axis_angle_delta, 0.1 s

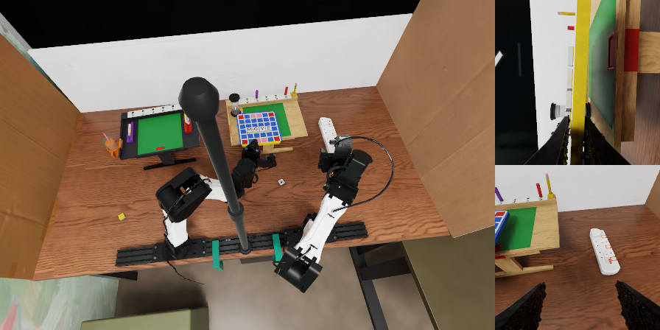R 246 -342 248, 90 -10 -42, -11 -99 1, 62. L 351 -78 190, 95 -32 -4, -3 4 -100, 9. Camera -194 -10 1011, 48 -3 -88, -10 -99 -2

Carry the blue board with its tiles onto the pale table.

right position: 0.0 0.0 0.0; rotation: -0.39 -0.56 0.73 0.1; gripper: 6.2
left position: 1.8 -3.9 1.6; rotation: -0.77 -0.54 0.35 4.0; gripper: 0.0
